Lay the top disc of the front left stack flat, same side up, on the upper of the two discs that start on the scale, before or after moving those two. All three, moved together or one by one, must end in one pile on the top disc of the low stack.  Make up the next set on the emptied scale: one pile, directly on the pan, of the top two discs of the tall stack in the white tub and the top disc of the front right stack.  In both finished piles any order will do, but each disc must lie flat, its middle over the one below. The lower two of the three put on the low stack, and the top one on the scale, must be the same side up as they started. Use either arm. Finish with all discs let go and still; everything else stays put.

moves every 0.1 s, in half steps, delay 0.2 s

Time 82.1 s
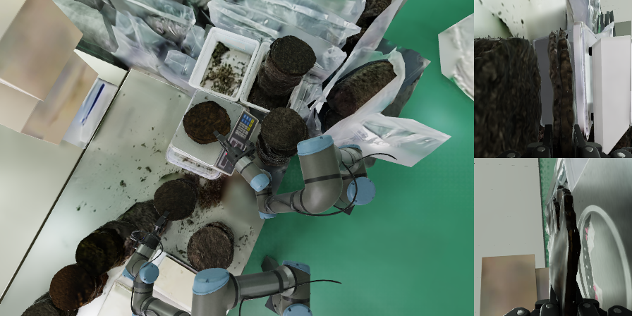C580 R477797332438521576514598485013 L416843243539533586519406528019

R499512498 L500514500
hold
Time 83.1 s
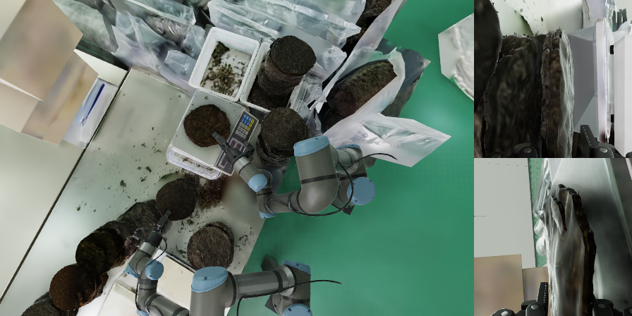C580 R477803332440529574520596478033 L416849244537542583523409536037

R514510484484500486500 L500524504450496523508
R525504469495500496500 L496514491469498515508
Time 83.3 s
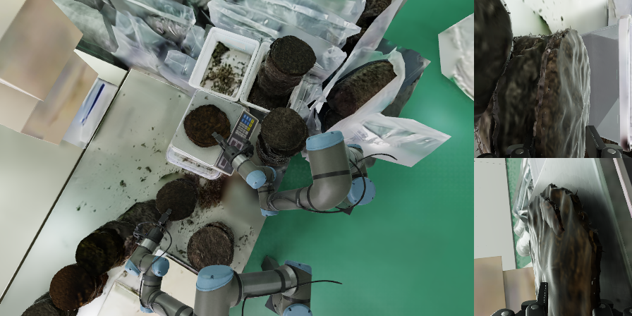C580 R477805332444545569529590466033 L416852244531562572531421554048

R530500462 L489506476484500508500
R536500456 L482498461
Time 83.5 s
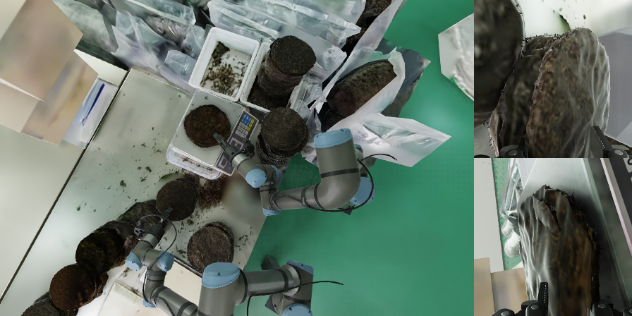C580 R479806330444547569531588465033 L416854244527570566534429562055

R534498457 L478496455
R532496468498504501500 L479488456
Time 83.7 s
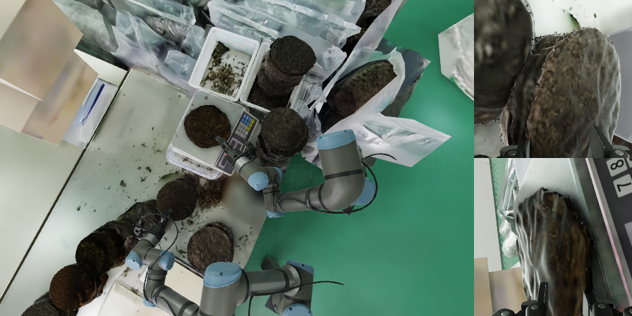C580 R482806326444547569531588464033 L414854241526573563535432565055

R530490480497508502500 L482484461498498501500
R541482509484528508500 L511458474490486499493
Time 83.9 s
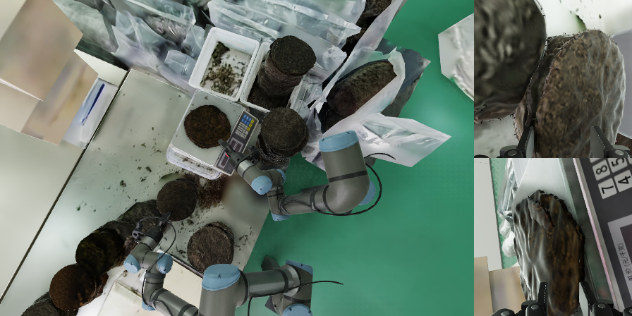C580 R485806323445547569531588464033 L413854238526573563535432565055

R554476529475542514500 L539434482483476499493
R569470555465560520500 L579408497473462496490
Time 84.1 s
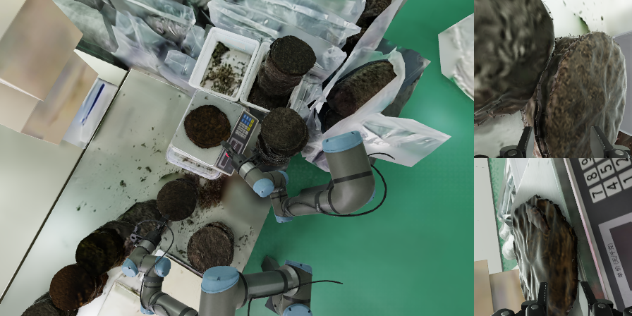C580 R488805322447548570528588461033 L412852234525574562534433566055

R576470565462568522500 L600400507469454496500
R581472574459574524500 L623402513463448495492
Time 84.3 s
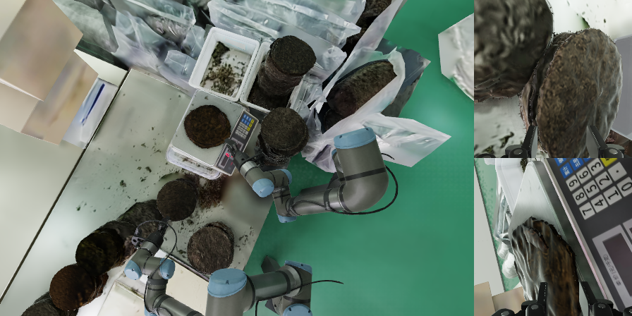C580 R493803325455552573518585450033 L416846233520578560528437573049

R582476576459574524500 L628408515462448496500
R583478577459572524500 L635416513462448496492
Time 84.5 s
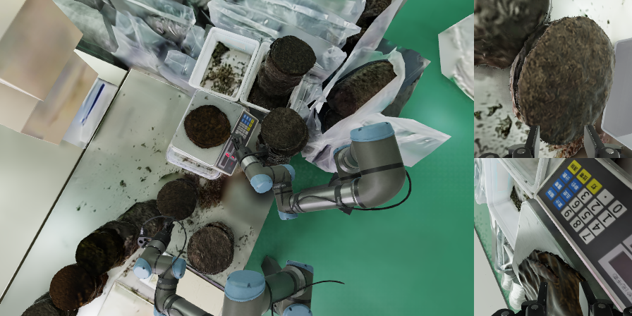C580 R500800331468559574499578438033 L426837234513583554515445582044

R585480576457572523500 L638422511463446495500
R587482575457574523500 L645436504463444495493
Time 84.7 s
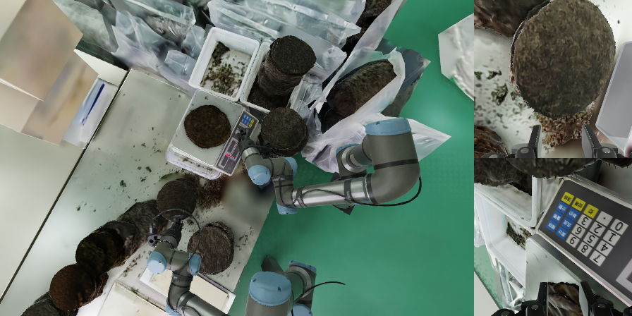C580 R508798338481566572478569431033 L438829235506589545500455589040

R587486575459574524500 L648446497462442496500
R589490576459574524500 L654468484459440496500
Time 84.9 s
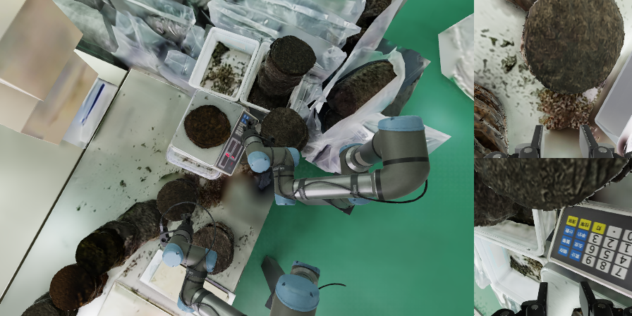C580 R518796347494577563452554430033 L454820236500595532479469593036

R591494575459572524500 L655482474459440496500
R594500572457574523500 L642514458462444493500
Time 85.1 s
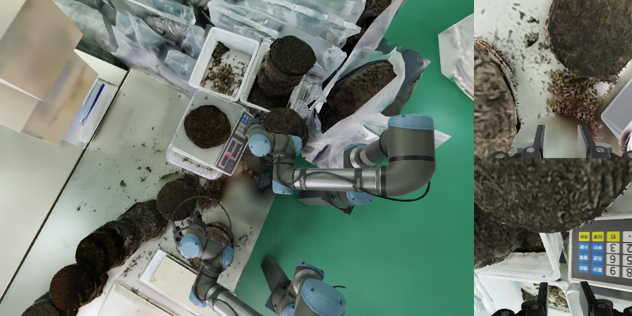C580 R526795354502585553433540438033 L468816235496598518461481590033

R597506569460574523500 L627534446466448496500
R595516562461570520500 L587542451475462497500
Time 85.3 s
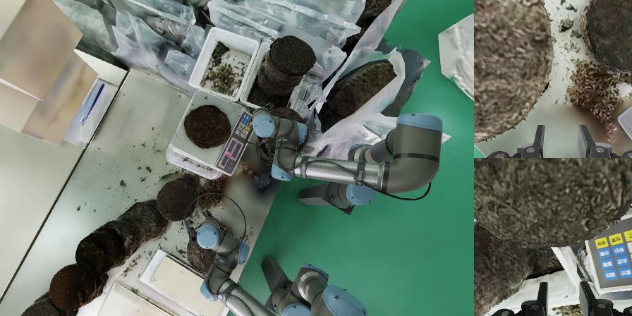C580 R533795359505590544421530447033 L478816232495600508448491585033

R595522558464566521500 L560536461482476498500
R574522540470550517500 L526520481492490498500
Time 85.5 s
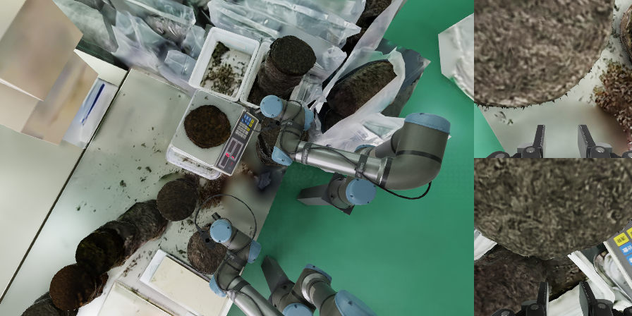C580 R542796365507595530408518465033 L489820228497600497435500576033

R557520530479536511500 L513510491
R525512513489516505500
